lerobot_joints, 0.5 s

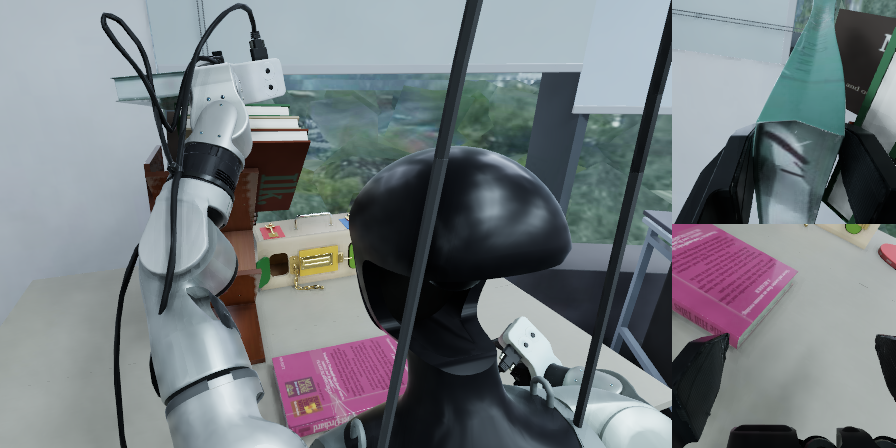R joints 23 -34 -31 -42 23 25 36, 242 -216 107, 88 36 -32, 45 -84 28, 81. L joints -132 39 -61 56 12 25 -40, 466 141 510, 100 3 3, 3 -12 -99, 38. Camera -176 130 541, 89 -24 -38, -26 -97 0
{"right_j1.pos": 23.1, "right_j2.pos": -33.8, "right_j3.pos": -31.1, "right_j4.pos": -42.0, "right_j5.pos": 23.4, "right_j6.pos": 25.3, "right_j7.pos": 35.9, "right_grip.pos": 100, "left_j1.pos": -131.6, "left_j2.pos": 38.8, "left_j3.pos": -60.6, "left_j4.pos": 56.0, "left_j5.pos": 12.4, "left_j6.pos": 24.6, "left_j7.pos": -40.4, "left_grip.pos": 48}

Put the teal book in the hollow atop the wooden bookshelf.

{"right_j1.pos": 23.1, "right_j2.pos": -33.8, "right_j3.pos": -31.1, "right_j4.pos": -42.0, "right_j5.pos": 23.4, "right_j6.pos": 25.3, "right_j7.pos": 35.9, "right_grip.pos": 100, "left_j1.pos": -134.0, "left_j2.pos": 36.2, "left_j3.pos": -59.6, "left_j4.pos": 63.6, "left_j5.pos": 11.3, "left_j6.pos": 22.0, "left_j7.pos": -40.7, "left_grip.pos": 57}
